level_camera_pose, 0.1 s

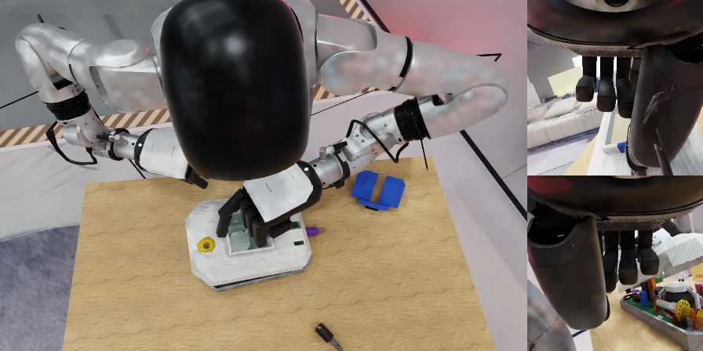R -95 621 298, 58 80 17, 81 -54 -24, 25, tips 5 95 210, -10 165 199, -14 78 131, -32 80 122, -51 87 115. L -23 577 140, -36 93 -6, 91 36 19, 84, tips -47 -63 182, -70 -205 179, -50 -79 119, -66 -79 108, -83 -84 96. Camera 895, 0 92 40, 100 0 0
R476655324558580517581446476025t500500500i500500500m500500500r500500500l500500500 L494644285464593494591536519084t500500500i500500500m500500500r500500500l500500500

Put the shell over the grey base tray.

R476655324558580517581446476030 L495646285465594493592535519061
